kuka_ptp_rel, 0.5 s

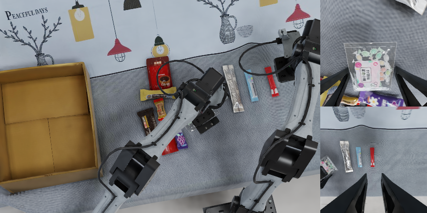R joints -30 114 107 -75 -5 -30, 363 -424 149, 17 -1 -99, 0 -100 1, 32. L joints -50 144 127 -65 2 18, 327 -169 14, 5 -12 -99, -93 -38 0, 98. Camera 32 3 1419, 23 -4 -97, -19 -98 0

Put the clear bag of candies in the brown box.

R: GRIP(32.4)
L: PTP_REL {A1 0.06, A2 -0.64, A3 -1.26, A4 1.00, A5 -0.01, A6 0.48}
L: GRIP(88.5)
